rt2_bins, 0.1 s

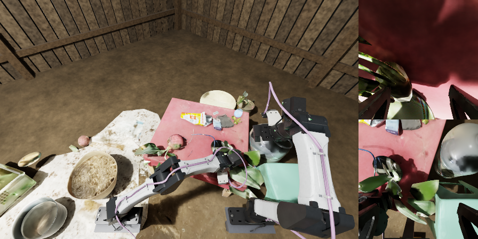R 272 -352 658, 44 -1 -90, 1 -100 1, 90. L 256 -210 376, 42 -17 -89, -6 98 -21, 63. Camera -99 15 1220, 63 1 -77, 1 -100 -1

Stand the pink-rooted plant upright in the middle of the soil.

0 128 128 128 128 128 128 0 128 128 128 128 129 128 74
